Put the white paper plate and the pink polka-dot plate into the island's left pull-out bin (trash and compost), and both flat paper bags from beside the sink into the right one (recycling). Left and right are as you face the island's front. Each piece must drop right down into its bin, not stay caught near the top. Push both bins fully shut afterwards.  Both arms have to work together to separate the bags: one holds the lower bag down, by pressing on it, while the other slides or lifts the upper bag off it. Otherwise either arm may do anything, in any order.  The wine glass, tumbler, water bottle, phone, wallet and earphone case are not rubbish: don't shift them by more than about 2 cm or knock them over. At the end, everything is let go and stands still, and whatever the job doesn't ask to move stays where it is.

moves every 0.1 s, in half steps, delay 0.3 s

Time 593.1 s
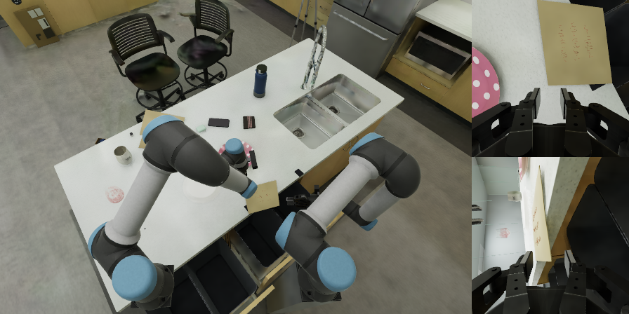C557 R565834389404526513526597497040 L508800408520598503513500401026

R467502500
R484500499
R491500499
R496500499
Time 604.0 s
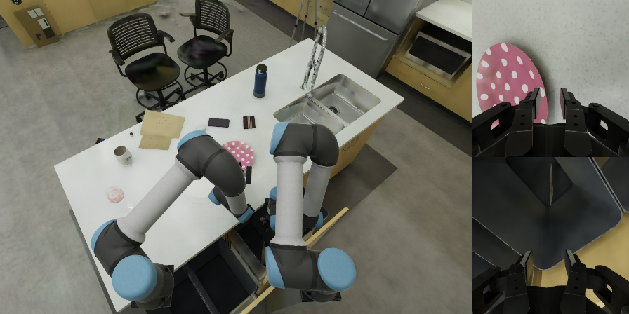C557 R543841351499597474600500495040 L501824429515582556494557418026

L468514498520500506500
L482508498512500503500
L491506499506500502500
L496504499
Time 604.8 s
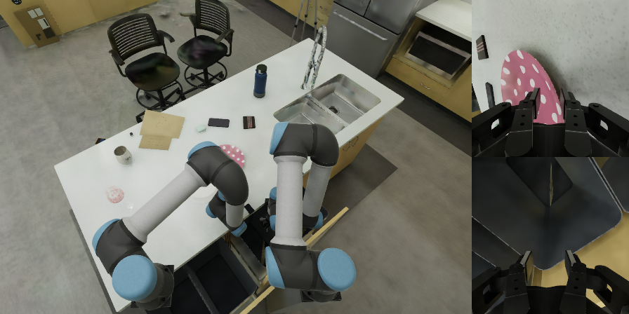C557 R543841351499597474600500495040 L492828430511567573491574434026

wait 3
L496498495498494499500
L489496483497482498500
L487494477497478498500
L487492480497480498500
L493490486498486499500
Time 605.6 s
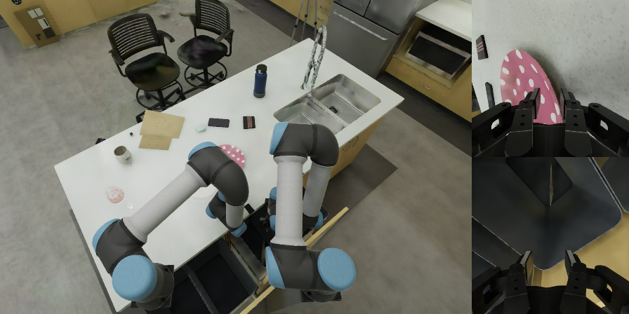C557 R543841351499597474600500495040 L492829430511567574491574434026

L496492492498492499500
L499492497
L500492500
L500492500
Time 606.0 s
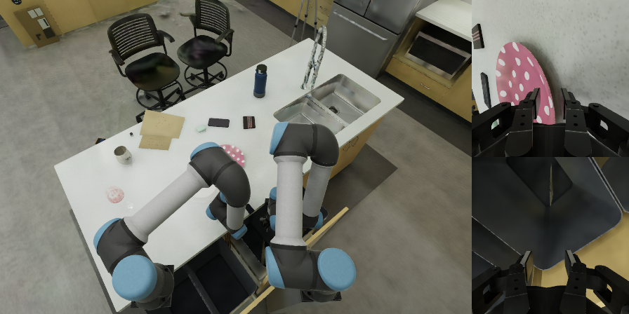C557 R543841351499597474600500495040 L490829427505568573496573432026

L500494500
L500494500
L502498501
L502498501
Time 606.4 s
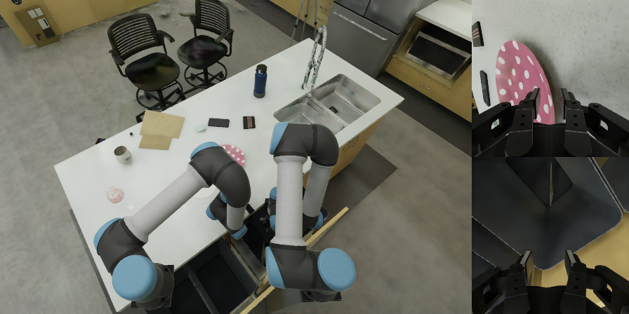C557 R543841351499597474600500495040 L490828427504568573497573432026

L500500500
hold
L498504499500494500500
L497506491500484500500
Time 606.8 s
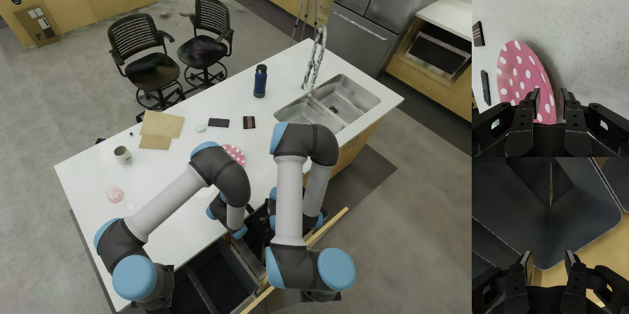C557 R543841351499597474600500495040 L490828427504568573498573432026

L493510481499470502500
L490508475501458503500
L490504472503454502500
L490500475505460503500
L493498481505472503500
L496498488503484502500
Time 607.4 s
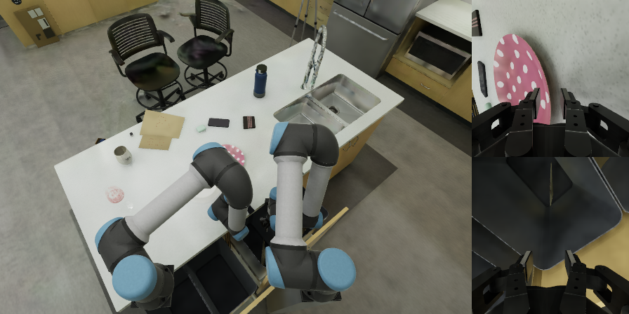C557 R543841351499597474600500495040 L490829425497569573505573432026

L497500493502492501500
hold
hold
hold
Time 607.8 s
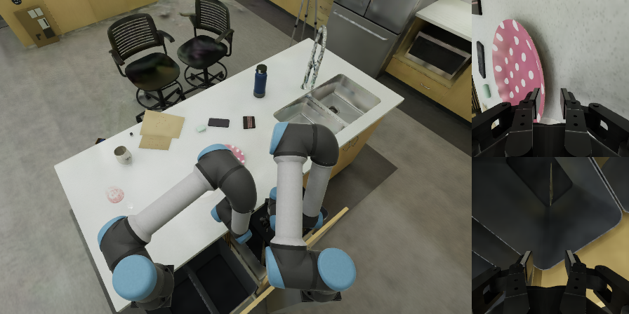C557 R543841351499597474600500495040 L489828423486567573513574434026

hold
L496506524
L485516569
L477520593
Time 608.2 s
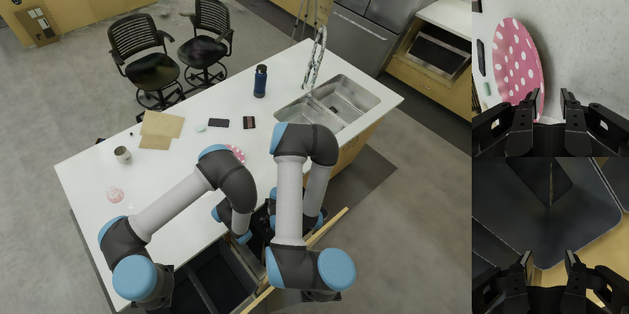C557 R543841351499597474600500495040 L488828422485567573513574434026

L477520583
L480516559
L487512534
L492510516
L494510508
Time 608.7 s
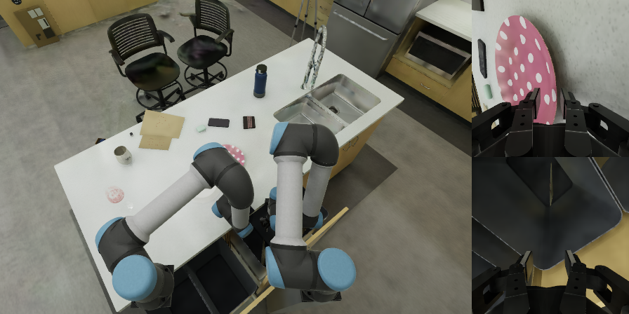C557 R543841351499597474600500495040 L487829431485567573514574435026

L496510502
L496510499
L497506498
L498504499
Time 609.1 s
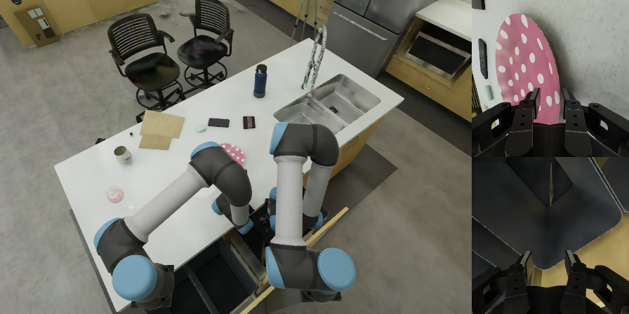C557 R543841351499597474600500495040 L486830434485567573514574435026

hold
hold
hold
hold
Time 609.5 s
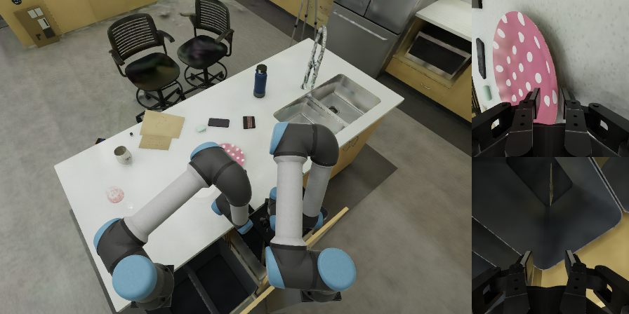C557 R543841351499597474600500495040 L486831434485567573513574434026

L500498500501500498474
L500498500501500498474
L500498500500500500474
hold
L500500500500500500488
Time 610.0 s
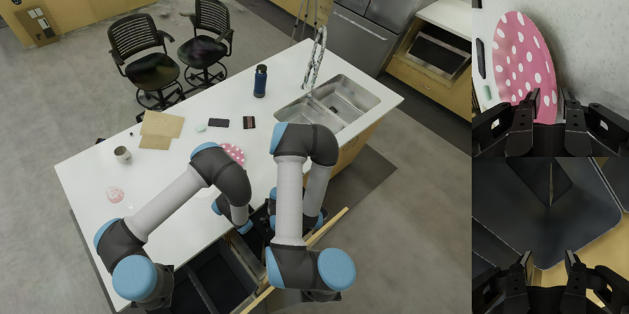C557 R543841351499597474600500495040 L486831434485567573513574434026

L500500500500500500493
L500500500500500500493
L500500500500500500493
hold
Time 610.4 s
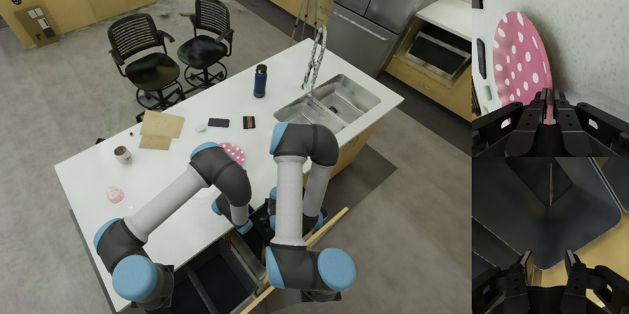C557 R543841351499597474600500495040 L486831434485567573514574435007

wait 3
L500496500
L500492500
L500456500
L500422500
L500388500
L502368501
L502392501
L502422501
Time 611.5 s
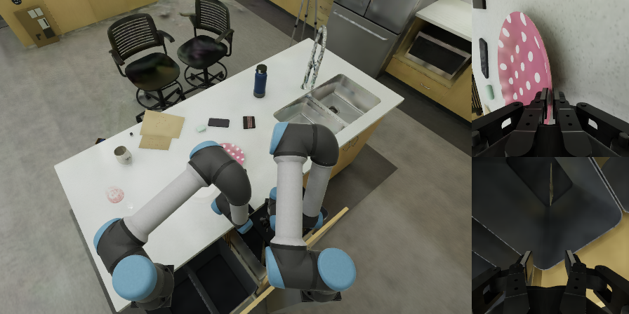C557 R543841351499597474600500495040 L485827434485567573514574434006

L502452501
L502474501
L502486501
L502496501
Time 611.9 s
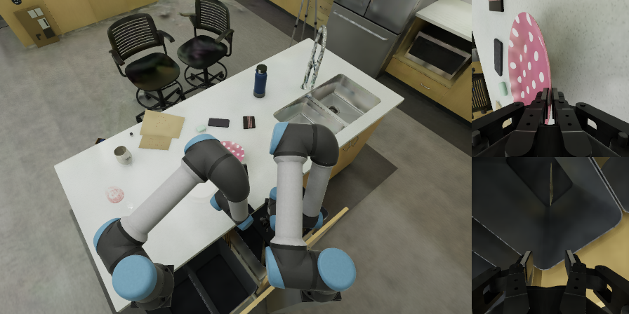C557 R543841351499597474600500495040 L485815434485567573513574434005

hold
L502506501
L502508501
L502508501
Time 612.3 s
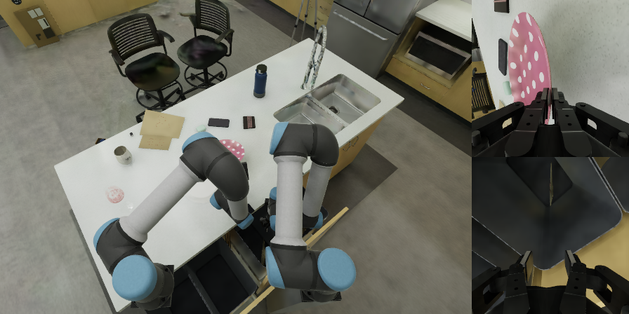C557 R543841351499597474600500495040 L485811434485567573514574434005

L500508500
L500508500
L498506499
hold
hold
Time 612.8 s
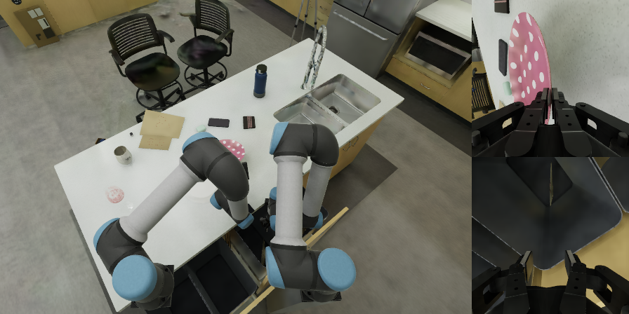C557 R543841351499597474600500495040 L486812434485567573514574435005

hold
hold
hold
L503494495497500501496
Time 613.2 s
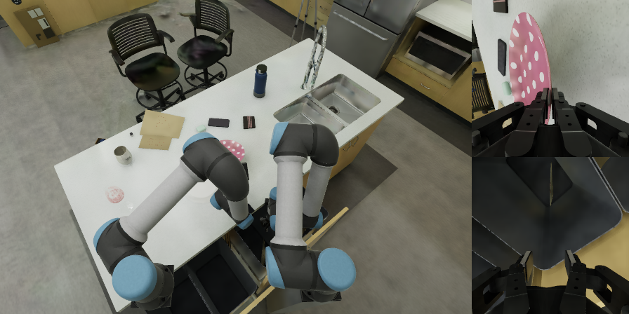C557 R543841351499597474600500495040 L486812434485567573514574435005

L512486479489506498496
L524472453479512496496
L537454419466520490496
L544436378452528485496
L544418332438534481496
L534404285428538479496
L518390241418540475496
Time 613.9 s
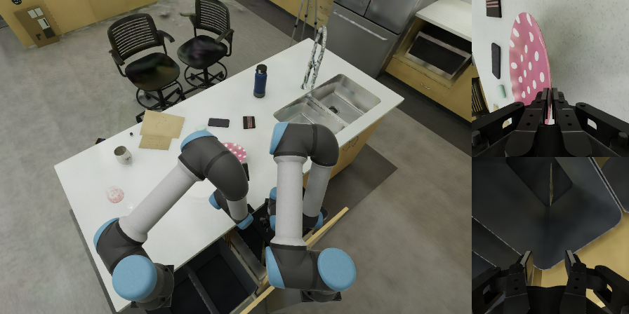C557 R543841351499597474600500495040 L488810429490573568512569428005

L507412286436532481496
L489406258432530479496
L470400236428530479496
L473420286442522483496
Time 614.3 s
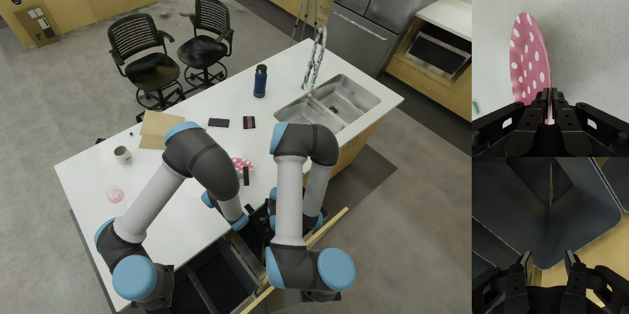C557 R543841351499597474600500495040 L492800406505589546505545411005

L459412260438522481496
L446408248437522480496
L453426299451516484496
L444424291448516485496
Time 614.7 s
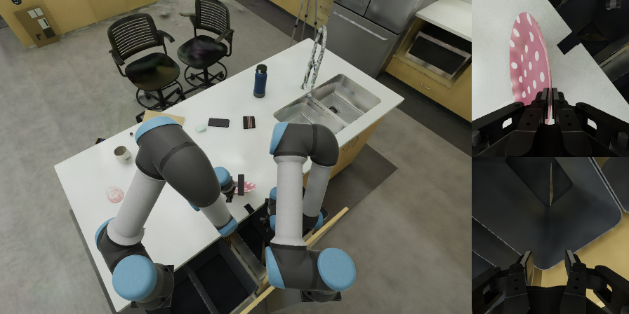C557 R543841351499597474600500495040 L490790378517597518497519402005

L442428301451514484496
L442434316454512486496
L452446351462510489496
L465462398474506492496
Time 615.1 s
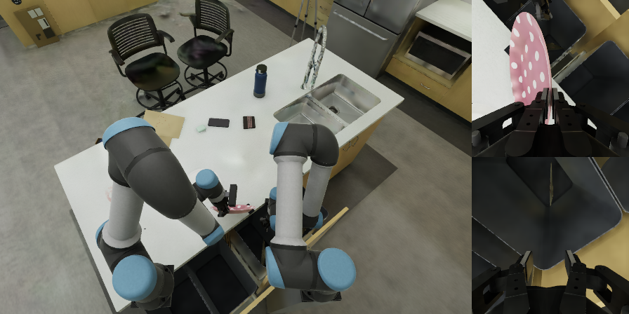C557 R543841351499597474600500495040 L485781352524597494490496401005

L479476438484504495496
L488486468492502497496
L494492484
L497496491
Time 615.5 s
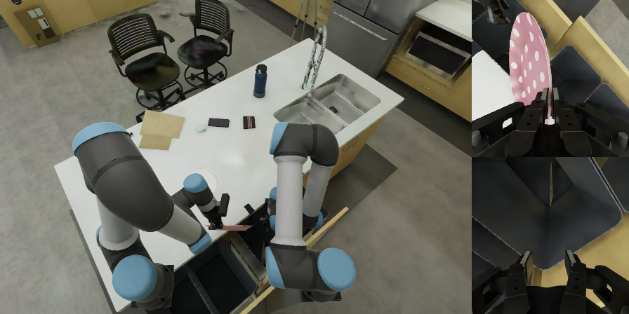C557 R543841351499597474600500495040 L479774333528593477486481403005

L499496494
L499498497
hold
hold
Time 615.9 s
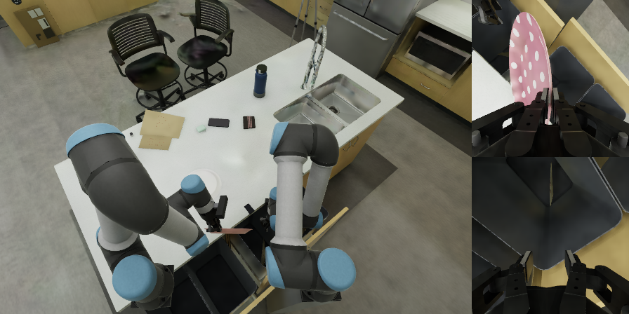C557 R543841351499597474600500495040 L478773330529592475485479403005

hold
L504506498501504503496
L514522486500512507496
L529548467499526516496
L543580442500542526496
L555612417500560536496
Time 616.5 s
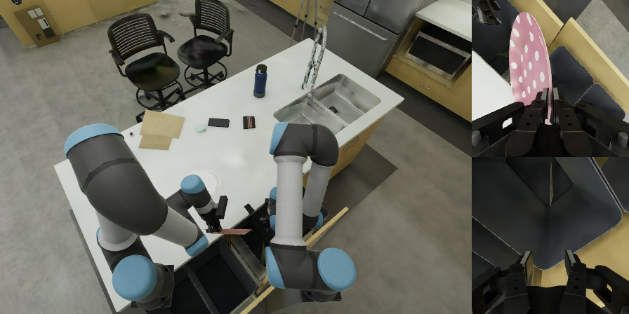C557 R543841351499597474600500495040 L478773330528592475484478404005

L558640390502576544496
L553664369506590552496
L538682352510600557496
L518692346515608560496
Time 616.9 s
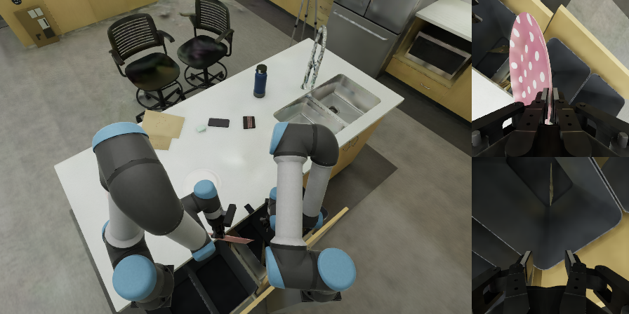C557 R543841351499597474600500495040 L482781324515594471472476407005

L495694348520614561496
L474690358522614560496
L456678378526612555496
L446662400526604551496
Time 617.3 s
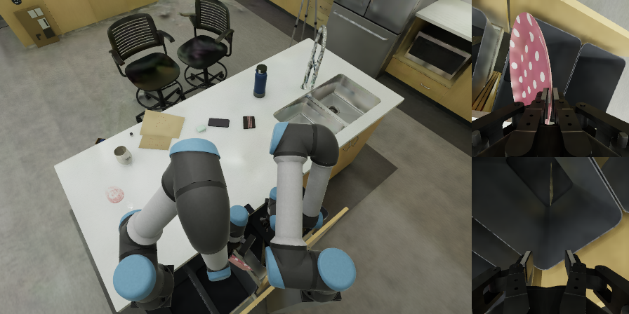C557 R543841351499597474600500495040 L488801307482595474444469424005

L444640425526594544496
L449614447523578534496
L460584466520558525496
L473554482513538516496
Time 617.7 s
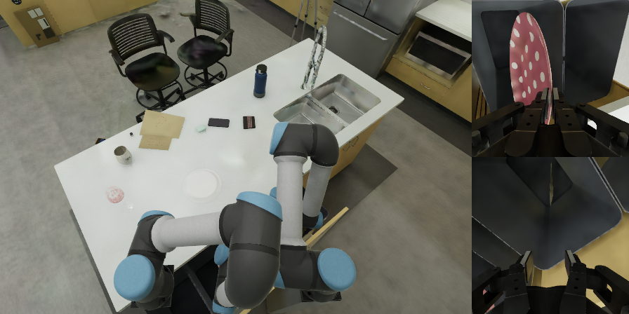C557 R543841351499597474600500495040 L484822291454589498423459452005

L484532492508522510496
L491518496504512505496
L496510499502506501496
L497508501
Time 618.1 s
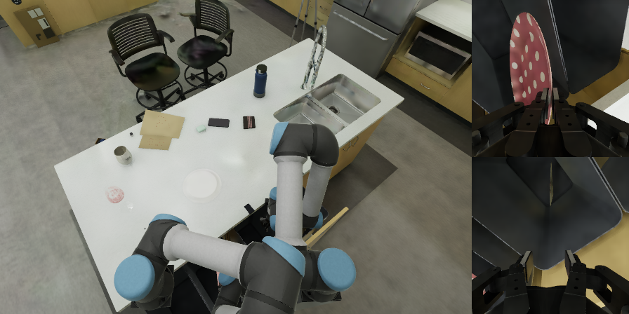C557 R543841351499597474600500495040 L479833285446582519417452470005

L499506502
L499504502
hold
hold
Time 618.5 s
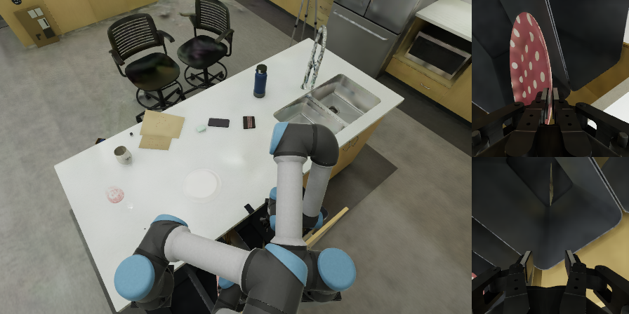C557 R543841351499597474600500495040 L478835285446581522417452472005

hold
hold
hold
L500500500500498500536
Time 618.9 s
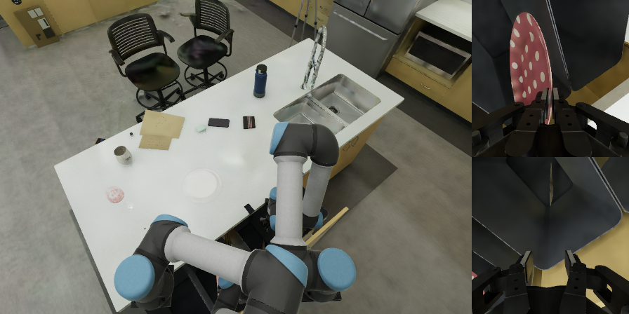C557 R543841351499597474600500495040 L478835285446581522417452473005

L500500500500498500536
L500500500500498500536
L500500500500500500536
L500500500500500500523
L501500498500500500509
